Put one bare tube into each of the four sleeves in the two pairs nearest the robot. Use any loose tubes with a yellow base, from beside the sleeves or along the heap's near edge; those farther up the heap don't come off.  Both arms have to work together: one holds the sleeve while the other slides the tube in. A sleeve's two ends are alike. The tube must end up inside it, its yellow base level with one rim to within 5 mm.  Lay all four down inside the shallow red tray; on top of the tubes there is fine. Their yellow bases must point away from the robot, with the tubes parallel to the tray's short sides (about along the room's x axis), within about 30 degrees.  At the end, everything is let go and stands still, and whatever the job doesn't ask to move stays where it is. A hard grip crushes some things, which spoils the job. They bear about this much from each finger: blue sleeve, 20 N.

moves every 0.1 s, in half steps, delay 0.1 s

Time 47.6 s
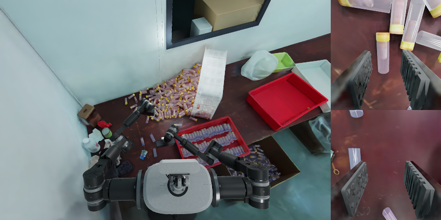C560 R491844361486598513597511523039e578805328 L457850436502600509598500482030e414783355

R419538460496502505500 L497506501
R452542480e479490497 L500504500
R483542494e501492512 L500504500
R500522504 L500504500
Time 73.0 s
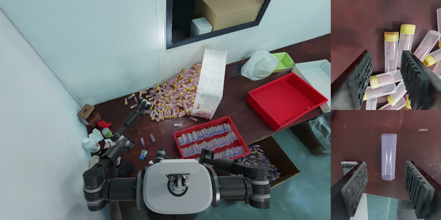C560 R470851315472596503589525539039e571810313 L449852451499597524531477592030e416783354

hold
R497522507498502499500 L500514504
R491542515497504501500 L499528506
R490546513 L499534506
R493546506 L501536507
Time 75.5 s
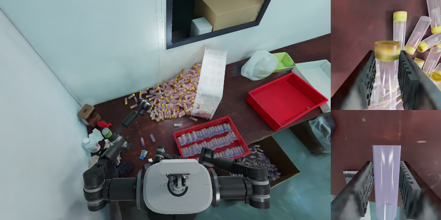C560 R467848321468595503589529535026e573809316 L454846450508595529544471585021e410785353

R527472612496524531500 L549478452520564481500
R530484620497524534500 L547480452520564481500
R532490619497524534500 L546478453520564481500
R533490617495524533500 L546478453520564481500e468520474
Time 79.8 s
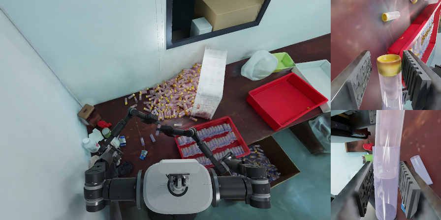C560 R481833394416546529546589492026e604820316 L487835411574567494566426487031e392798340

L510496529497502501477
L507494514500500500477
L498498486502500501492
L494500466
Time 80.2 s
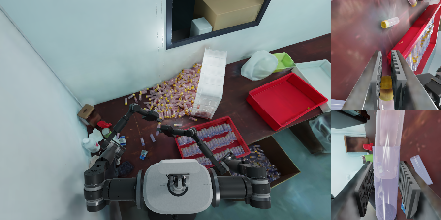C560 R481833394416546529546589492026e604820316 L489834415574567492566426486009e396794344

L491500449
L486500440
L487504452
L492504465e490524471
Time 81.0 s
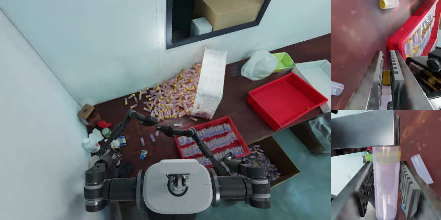C560 R481833393416546528546589492026e605820316 L486833402574567492566426486007e390802336

hold
R522500495502496492500 L502500505
R546500491505492485500 L501498512
R580500496505488476500 L500496520
R603502498498486471500 L500496524
R619498510497484468500 L495494529500496504522
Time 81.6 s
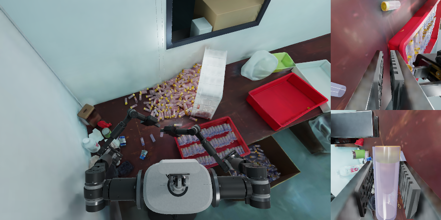C560 R493834391421557523558581496026e613818321 L485834405573567492566426486007e391801337

R628500514499482464500 L492492531501496507522
R629496517504480464500e563462550 L484492530503494512508
R627498516503480466500e556464540 L479492526503492517500
R623496516504482469500 L476492522505492518500
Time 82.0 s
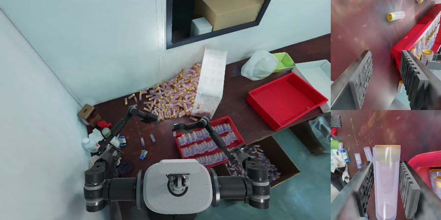C560 R519835393436576512577564505026e627810332 L483833410569572495572431489029e391797341

R626498515505482465500 L475492521505492518500
R628498514507482466500 L473492520504492520500
R628498514507482466500 L475490521505492518500
R628498514507482466500 L478490518504494515500
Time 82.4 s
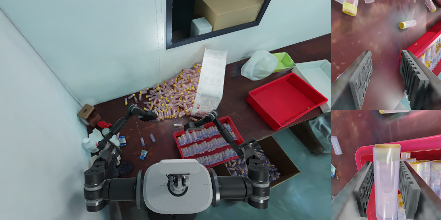C560 R546835395456590507589542519026e640801339 L478832414558581501581442492029e390793344

R626496513509482467500e557464509 L479492517502494514500
R604530509513486464500e538482498 L482494516503494512500e507492508
R581564507513490462500 L485494513504494511500e508496506
R542576500510494469500 L491494509502496510500
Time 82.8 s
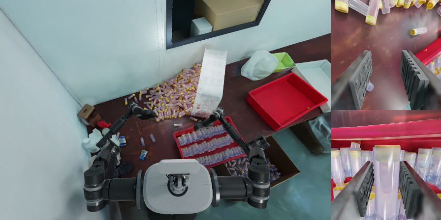C560 R570839397480597510593516532026e650795341 L472831418548587505587452495029e390790346

R510576498507500477500 L492496507501498507500
R500558496502500487500 L494496508502496505500
R494540493 L493498506502496505500
R500520496 L496498503
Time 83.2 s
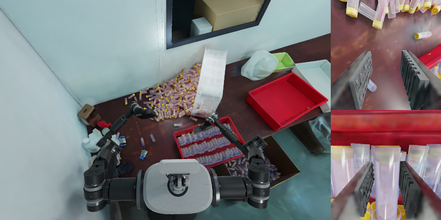C560 R573852397494599515594501534026e648797340 L471830419544590508590456497029e391789347

R502506496
hold
hold
R498502499500500500514
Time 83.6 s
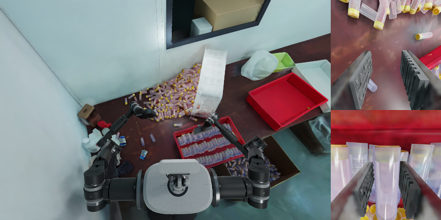C560 R574854397494599514594501534026e648797339 L471830419543590508590457497029e391789347

R500502500500500500514
R500480500500500500505
R500460500
R498434499
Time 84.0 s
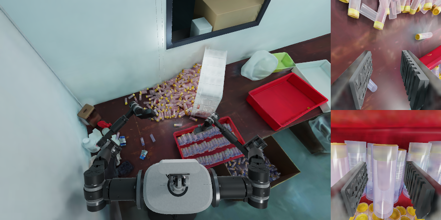C560 R574852397495599514594500534039e648797340 L471830419543590508590457497029e391789347

R495416497
R481424480
R469442459
R471464462
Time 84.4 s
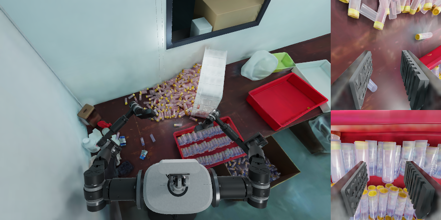C560 R572837393495599514594500533039e647793344 L471830419543590508590457497029e391789347

R478476472
R489488486
R495496497
hold
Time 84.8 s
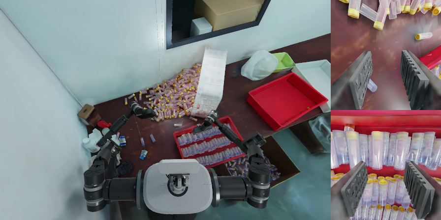C560 R569833388495599514594500533039e645793345 L471830419543590508590457497029e391789347

hold
hold
hold
hold
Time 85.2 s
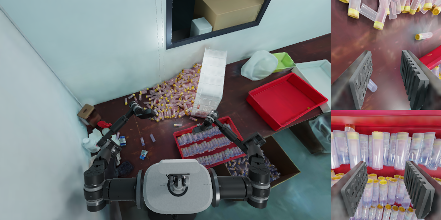C560 R568833388494599515594500533039e645793345 L471830419543590508590457497029e391789347

hold
hold
hold
hold
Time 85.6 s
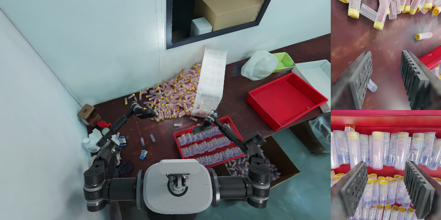C560 R568833388494599515594500533039e645793345 L471830419543590508590457497029e391789347

hold
hold
hold
hold
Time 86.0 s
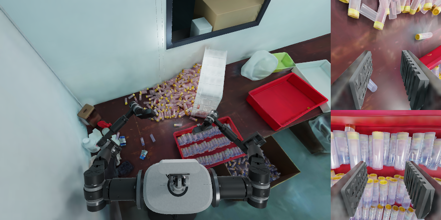C560 R568833388494599515594500533039e645793345 L471830419543590508590457497029e391789347

done
